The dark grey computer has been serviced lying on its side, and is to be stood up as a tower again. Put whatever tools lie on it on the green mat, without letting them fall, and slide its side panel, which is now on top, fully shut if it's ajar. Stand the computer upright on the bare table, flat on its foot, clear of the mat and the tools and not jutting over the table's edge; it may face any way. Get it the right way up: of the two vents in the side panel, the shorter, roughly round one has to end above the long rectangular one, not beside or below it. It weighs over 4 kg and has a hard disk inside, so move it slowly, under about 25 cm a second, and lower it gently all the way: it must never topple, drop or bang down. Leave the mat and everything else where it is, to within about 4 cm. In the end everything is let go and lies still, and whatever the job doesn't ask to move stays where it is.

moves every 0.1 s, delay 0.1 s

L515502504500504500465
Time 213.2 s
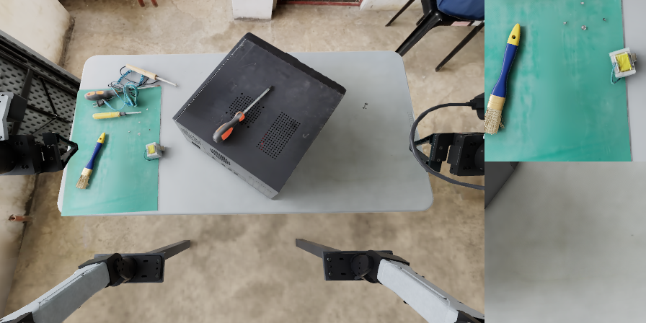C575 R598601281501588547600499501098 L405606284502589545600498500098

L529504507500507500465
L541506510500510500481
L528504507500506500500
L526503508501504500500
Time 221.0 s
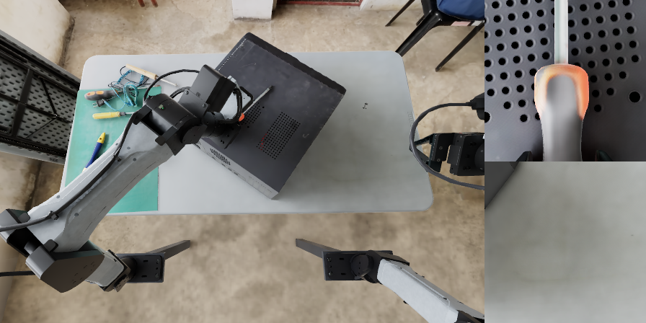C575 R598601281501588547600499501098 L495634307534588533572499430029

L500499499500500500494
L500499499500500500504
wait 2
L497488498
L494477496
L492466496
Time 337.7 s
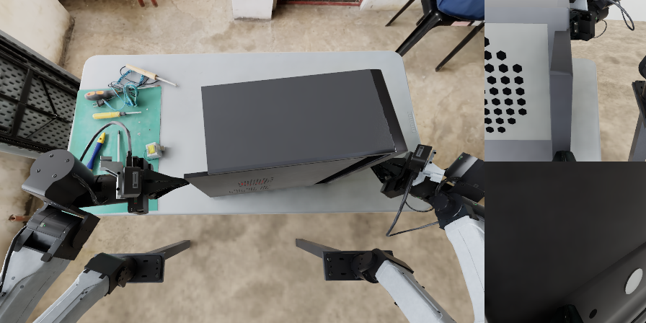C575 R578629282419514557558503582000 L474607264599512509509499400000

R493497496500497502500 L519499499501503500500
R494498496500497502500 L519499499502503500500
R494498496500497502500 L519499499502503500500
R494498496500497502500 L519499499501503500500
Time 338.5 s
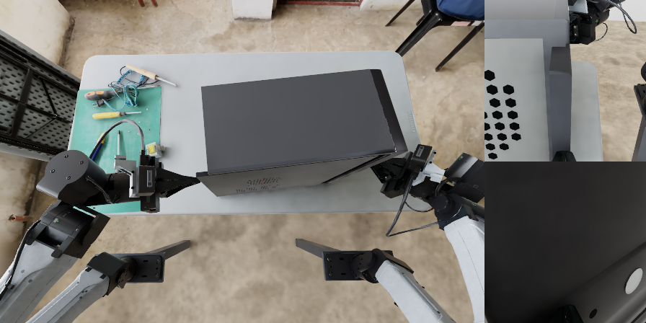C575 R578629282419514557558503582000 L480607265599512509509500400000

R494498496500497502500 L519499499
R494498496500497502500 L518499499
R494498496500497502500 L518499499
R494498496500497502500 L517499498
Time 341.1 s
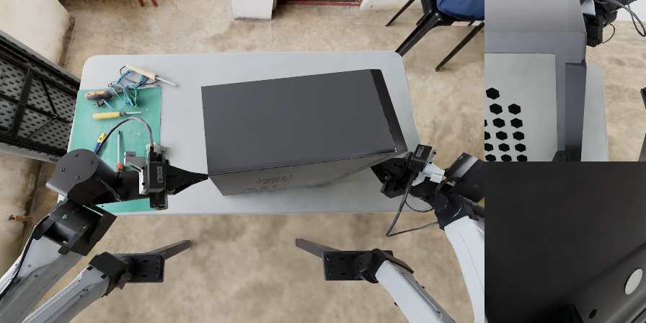C575 R578629282419514557558502582000 L483607267599512511511500401000

R503501503 L500501495
R503501503 L501501496
R503501503 L500501498
R503500503 L500501499
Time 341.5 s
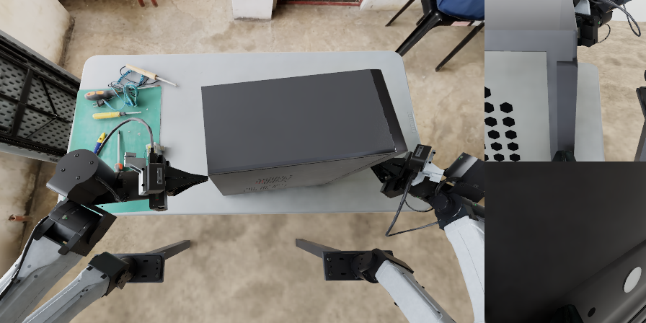C575 R578629283419515557558502581000 L483607266599512509509499400000

R502500502
R502499501
hold
hold
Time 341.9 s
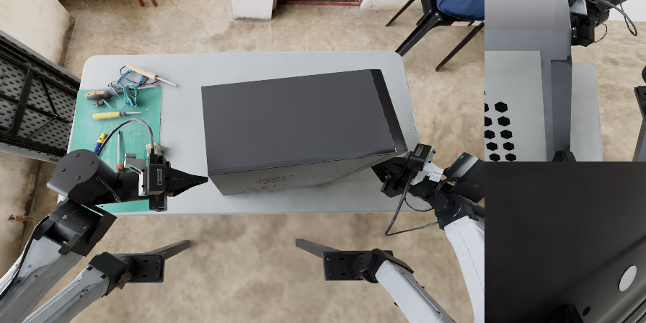C575 R579629283420516558559502581000 L483607265599512508508500400000

R511499502500504500500 L490500499
R521500503500508500500 L480500498
R531499505500514500540 L471498496499500500540
R532499505500515500540 L470496493499501500540
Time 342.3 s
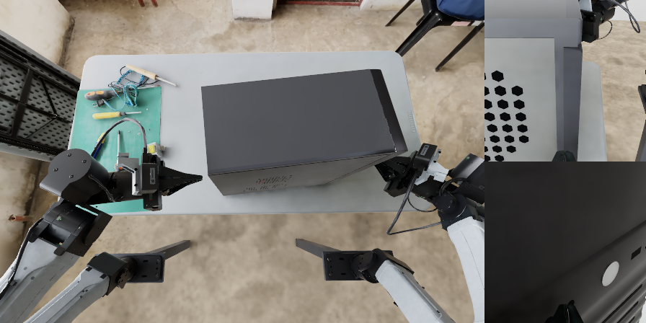C575 R582628284423516562563501578008 L479607266599512511511500401007

R528498505500515500534 L474498491499503501535
R517501502499510501510 L485499491498504501510
R514502502499509501535 L490498491499504500535
R513502502498508501530 L491493493500504500530
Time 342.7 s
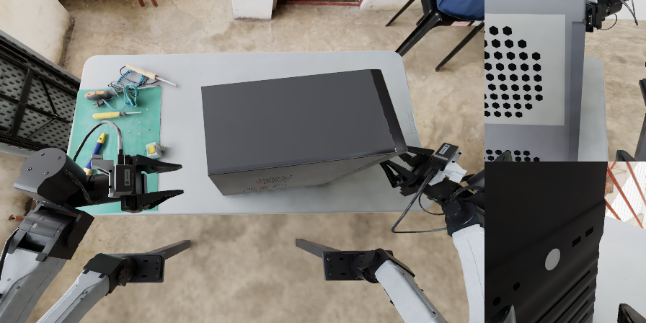C575 R590627285433515572573499568056 L470607265599513511512499401055

R514502501499508501515 L490490495501503499516
R512502501499508501500 L491489495
R510503501499507501500 L493490495501503499500
R509503500499506501500 L494490495
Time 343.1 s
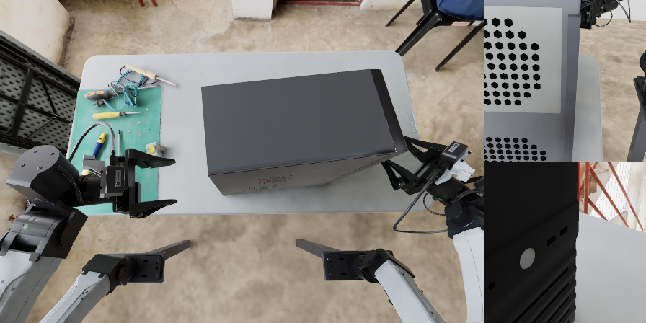C575 R594626286438515577578500563078 L467607265599513510511498401077

R510502500499506500500 L494489495
R510503500499506500500 L494489496
R507503500499505500500 L496490496
R504503499500504500500 L498491496
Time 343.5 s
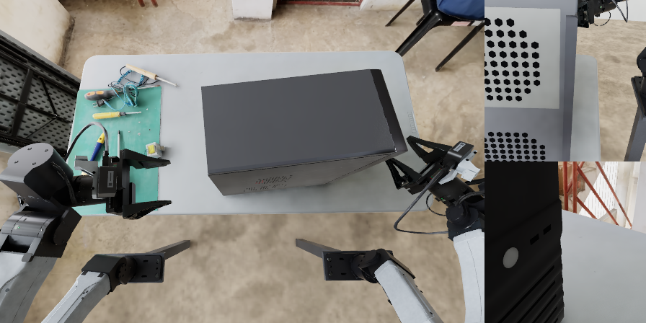C575 R597626287442516580581501558078 L465606264599512510510498401077

R502503499 L500492497
R501504498 L500492498
R501505498 L500491499
R501506498 L500491499
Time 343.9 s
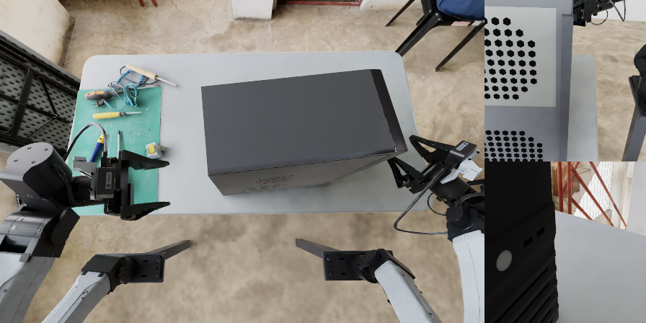C575 R598625287444516581582500557078 L464606264599512509509498400077

R500505498 L500493499
R500502499 L500497500
hold
hold
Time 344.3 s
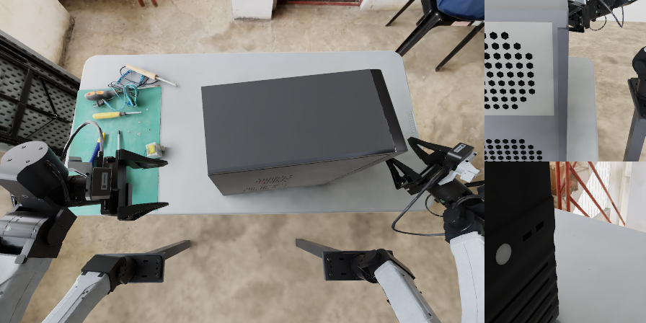C575 R598626286445516582583501556078 L464604263599512508508499400077

hold
hold
hold
hold
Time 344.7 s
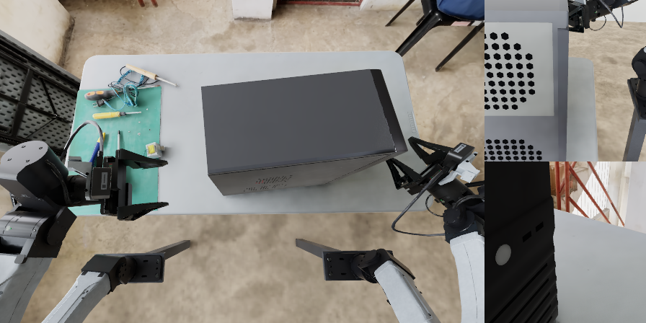C575 R598626286445516582583501556078 L464604263599512508508499400077

hold
hold
hold
hold
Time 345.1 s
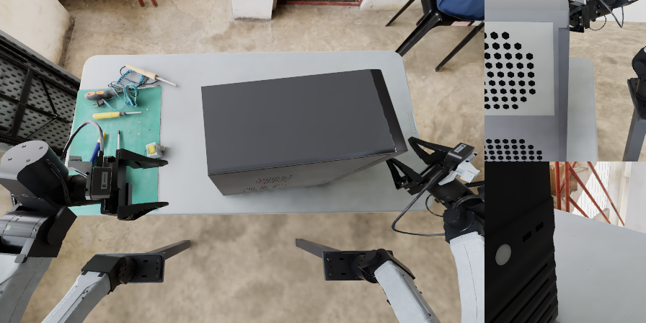C575 R598626286445516582583501556078 L464604264599512508508499400077

hold
hold
hold
hold
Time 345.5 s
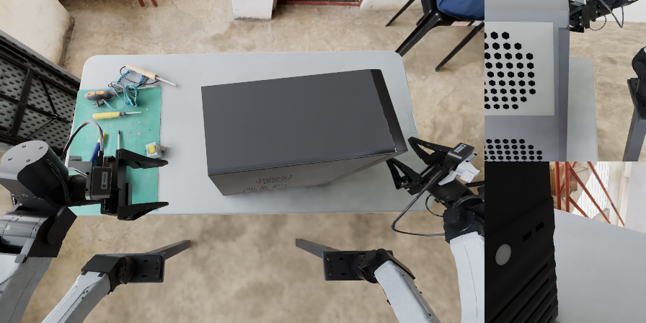C575 R598626286445516582583501556078 L464604264599512508508499400077

done
